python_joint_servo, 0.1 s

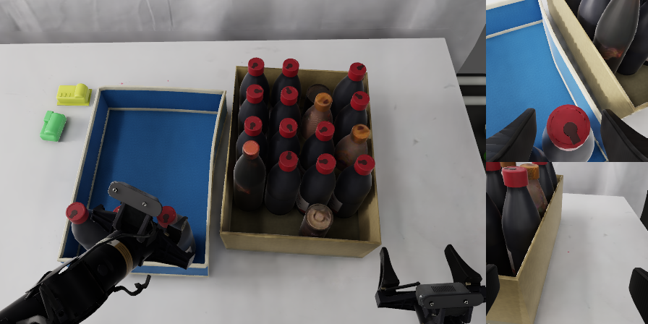R joints 4 2 1 -5 19 4, 180 -294 166, 97 2 -26, 2 -100 2, 100. L joints -43 62 -37 25 25 -35, 243 113 200, 65 -35 -67, -48 -88 -1, 51. Camera -3 0 865, 46 -2 -89, -2 -100 1
right.servo_j([0.067, 0.030, 0.011, -0.092, 0.337, 0.077])
right.gripper.move(0.100)
left.servo_j([-0.754, 1.080, -0.642, 0.436, 0.445, -0.608])
left.gripper.move(0.051)

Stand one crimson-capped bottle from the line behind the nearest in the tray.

left.servo_j([-0.774, 1.068, -0.704, 0.406, 0.535, -0.600])
left.gripper.move(0.054)
